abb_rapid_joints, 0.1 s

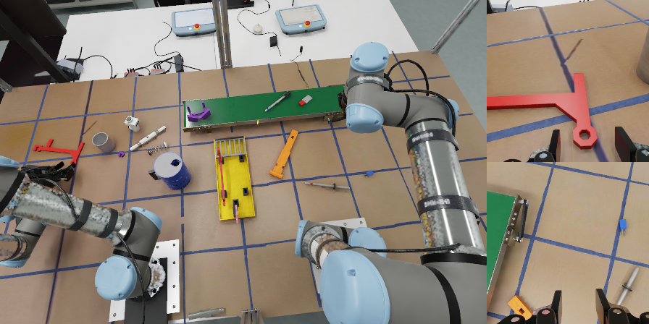R joints 73 -109 113 -105 -101 59, 406 -413 304, 7 -24 -97, -97 -26 -1, 35. L joints -20 -125 -123 -13 33 81, 503 742 33, 82 -20 -53, -24 -97 0, 54. Camera -36 -11 1019, 42 -3 -91, -11 -99 -2
T_ROB_R: MoveAbsJ [73.3,-108.6,113.4,-104.9,-101.3,58.7], vmax, fine, tool0;
T_ROB_R: g_MoveTo 34.5;
T_ROB_L: MoveAbsJ [-19.5,-125.1,-122.6,-13.0,32.8,81.0], vmax, fine, tool0;
T_ROB_L: g_MoveTo 53.6;

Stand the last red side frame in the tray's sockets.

T_ROB_R: g_MoveTo 33.8;
T_ROB_L: MoveAbsJ [-20.3,-126.3,-122.0,-11.1,33.1,79.7], vmax, fine, tool0;
T_ROB_L: g_MoveTo 54.3;
